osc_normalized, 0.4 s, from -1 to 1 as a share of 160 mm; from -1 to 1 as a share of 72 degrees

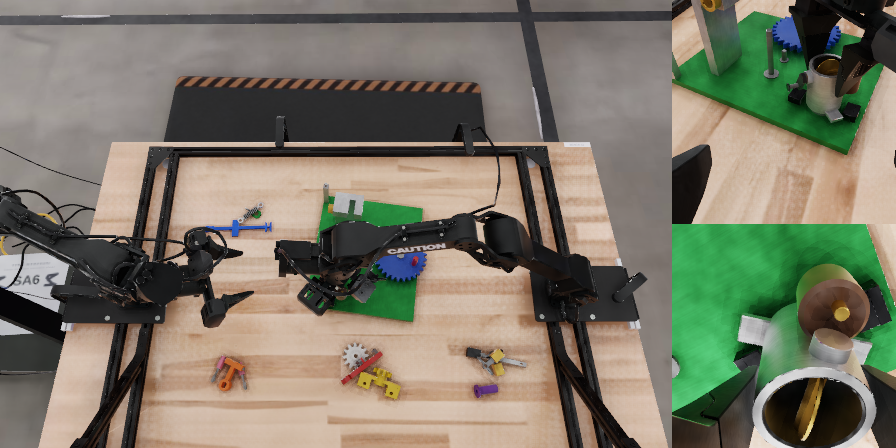R 20 40 62, 12 14 -98, -80 60 -1, 44. L 3 212 148, 29 -84 -46, -95 -32 0, 80. Camera -306 25 1042, 42 0 -91, 0 -100 -1

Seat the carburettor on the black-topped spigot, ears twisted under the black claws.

[-0.002, 0.006, -0.039, 0.000, 0.000, 0.000, 0.29, 0.000, 0.000, 0.002, 0.000, 0.000, 0.000, -1.00]
